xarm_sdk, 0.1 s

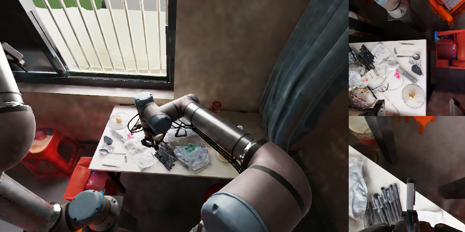R 284 62 208, -18 -12 -98, -54 84 0, 8. L 383 580 568, 5 -34 -94, 1 94 -34, 88. Camera -103 -30 938, 64 0 -77, 4 -100 3
right.set_servo_cartesian([284.5, 62.3, 207.7, 180.0, -12.3, -147.0])
right.set_gripper_position(74)
left.set_servo_cartesian([383.0, 580.2, 567.6, -160.0, 2.9, -179.4])
left.set_gripper_position(849)

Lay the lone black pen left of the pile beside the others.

right.set_servo_cartesian([279.1, 39.4, 276.0, 180.0, -12.1, -147.1])
right.set_gripper_position(3)
left.set_gripper_position(850)
